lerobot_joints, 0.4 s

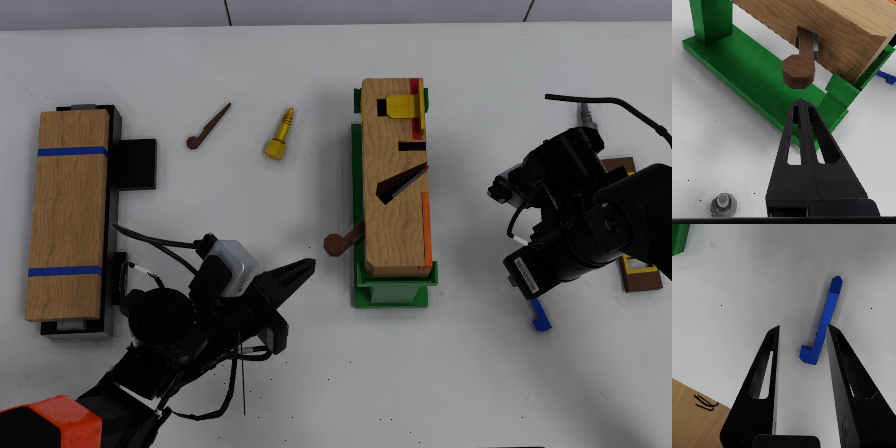R joints 25 109 -83 56 9 -5, 283 -163 61, 0 21 -98, 51 -84 -18, 28. L joints -35 90 -16 -63 -20 -6, 277 85 127, 56 -78 -27, -75 -62 22, 0. Camera 75 57 913, 30 0 -95, -2 -100 0
{"right_j1.pos": 25.2, "right_j2.pos": 108.8, "right_j3.pos": -83.3, "right_j4.pos": 55.7, "right_j5.pos": 9.5, "right_j6.pos": -4.6, "right_grip.pos": 30, "left_j1.pos": -34.6, "left_j2.pos": 90.0, "left_j3.pos": -15.8, "left_j4.pos": -63.3, "left_j5.pos": -20.2, "left_j6.pos": -6.3, "left_grip.pos": 0}

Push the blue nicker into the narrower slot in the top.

{"right_j1.pos": 26.3, "right_j2.pos": 108.3, "right_j3.pos": -83.8, "right_j4.pos": 59.6, "right_j5.pos": 3.3, "right_j6.pos": 1.3, "right_grip.pos": 30, "left_j1.pos": -34.6, "left_j2.pos": 90.0, "left_j3.pos": -15.8, "left_j4.pos": -63.3, "left_j5.pos": -20.2, "left_j6.pos": -6.3, "left_grip.pos": 0}
